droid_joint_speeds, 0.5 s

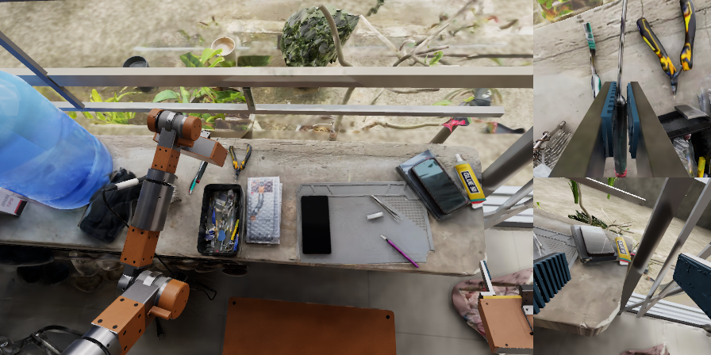R joints 70 -69 -83 -118 14 29 -8, 392 -401 143, 94 -1 -35, 10 -96 27, 88. L joints -130 -99 98 -64 1 95 5, 647 307 80, 17 -4 -98, -28 -96 -1, 7. Camera 304 33 870, 34 12 -93, 8 -99 -10

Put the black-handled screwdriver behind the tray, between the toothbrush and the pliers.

[0.00, 0.00, 0.00, 0.00, 0.00, 0.00, 0.00, 0.00, 0.00, 0.00, -0.03, 0.03, 0.00, -0.05, 0.04, 1.00]
